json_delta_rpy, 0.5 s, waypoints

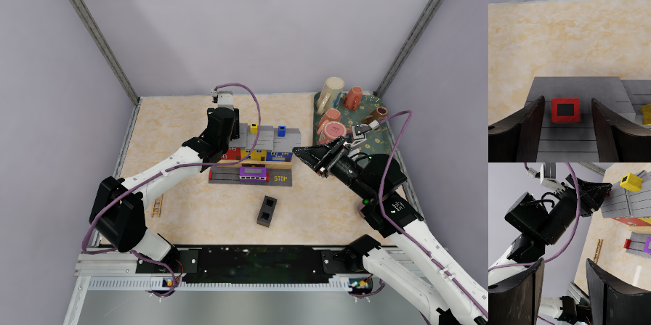R 229 -107 322, 75 66 -1, 27 -31 -91, 42. L 421 106 207, 93 -4 -38, -5 -100 0, 46. Camera -110 21 863, 50 3 -87, 0 -100 -3

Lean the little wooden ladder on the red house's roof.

{"right": {"position": {"x": -0.1, "y": 0.1, "z": 0.0}, "rotation": {"roll": 0.0, "pitch": -0.1, "yaw": 0.1}}, "left": {"position": {"x": -23.3, "y": 51.9, "z": 79.2}, "rotation": {"roll": 3.0, "pitch": 3.5, "yaw": -1.2}}}
